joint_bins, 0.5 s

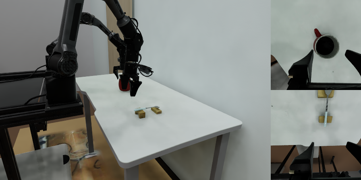R joints 16 108 -54 0 47 16, 266 -218 140, -13 0 -99, -4 -100 1, 99. L joints -27 133 -86 29 47 -106, 408 156 99, 19 28 -94, 85 -53 1, 98. Camera -33 -897 389, 42 85 -32, 90 -44 0

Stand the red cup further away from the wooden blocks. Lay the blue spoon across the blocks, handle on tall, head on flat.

128 127 128 128 128 128 255 121 110 148 128 129 120 255
